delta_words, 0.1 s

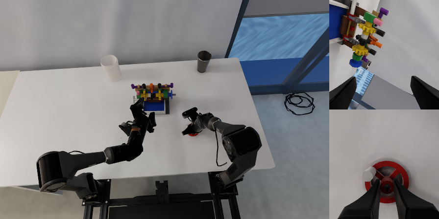R 132 956 412, -12 97 23, 89 0 45, 20. L -98 725 417, 17 23 96, -41 -87 29, 89. Camera 979, -2 87 49, 100 3 0

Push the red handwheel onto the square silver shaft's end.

R up 3 close 20 L right 0 open 1
